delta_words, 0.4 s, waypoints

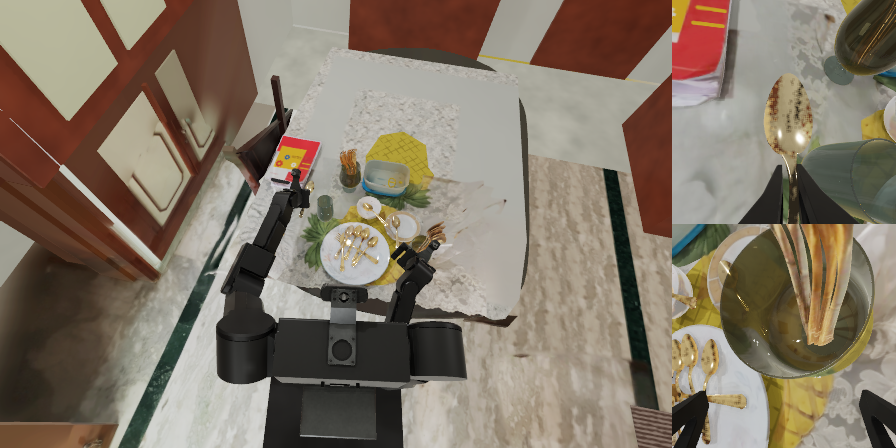R 271 1129 496, 5 80 60, 76 36 -55, 99. L -101 1130 756, 36 72 59, 93 -25 -26, 9. Camera 1248, 1 87 49, 100 -1 0

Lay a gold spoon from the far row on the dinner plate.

L right 40 up 39 near 35 tipaway 2 cw 1 close 9
